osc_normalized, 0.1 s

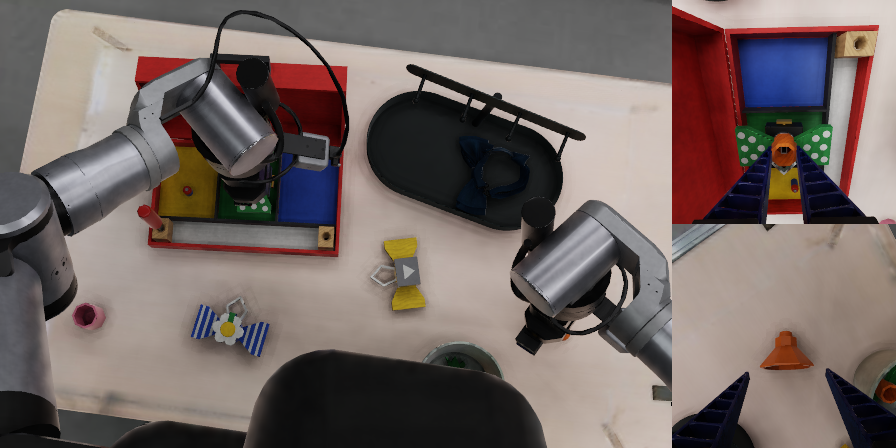R 262 -276 76, -15 -26 -95, -87 49 0, 81. L 404 158 75, 1 -10 -99, -100 -9 0, 27. Camera 137 10 1222, 18 2 -98, 14 -99 0

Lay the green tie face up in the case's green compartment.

[0.000, 0.000, 0.000, 0.000, 0.000, 0.000, -0.59, -0.002, -0.002, -0.015, 0.000, 0.000, 0.000, 1.00]
